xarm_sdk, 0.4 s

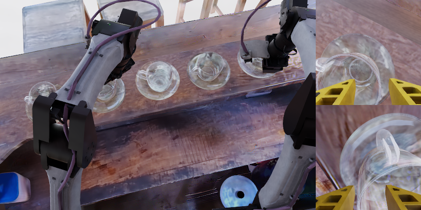R 455 -355 205, 14 -2 -99, 98 -10 14, 33. L 444 133 226, 19 32 -93, 62 -78 -14, 37. Camera 50 17 940, 36 -3 -93, -8 -100 0
right.set_servo_cartesian([455.4, -355.4, 205.2, 171.7, 0.2, 84.0])
right.set_gripper_position(297)
left.set_servo_cartesian([443.7, 133.0, 226.5, -171.3, -20.0, 35.4])
left.set_gripper_position(329)

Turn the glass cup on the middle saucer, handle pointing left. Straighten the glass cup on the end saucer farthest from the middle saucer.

right.set_servo_cartesian([452.3, -355.7, 234.6, 171.4, 0.1, 83.2])
right.set_gripper_position(360)
left.set_servo_cartesian([431.7, 130.5, 254.8, -170.0, -18.7, 33.4])
left.set_gripper_position(356)
